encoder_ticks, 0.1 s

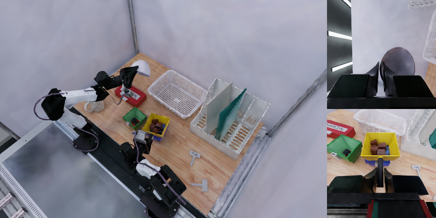R joints 83 73 25 14 66 22, 181 -63 127, 95 23 -23, 27 -95 15, 17. L joints -11 69 39 47 28 88, 384 183 372, 74 -62 25, 26 -8 -96, 6. Camera -169 -454 1235, 43 35 -84, 63 -78 0
2990,2874,2336,2203,2799,2298,17,1928,2828,2491,2587,2371,3049,6

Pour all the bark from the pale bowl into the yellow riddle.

2962,2792,2293,2262,2757,2409,0,1928,2828,2492,2587,2371,3049,0
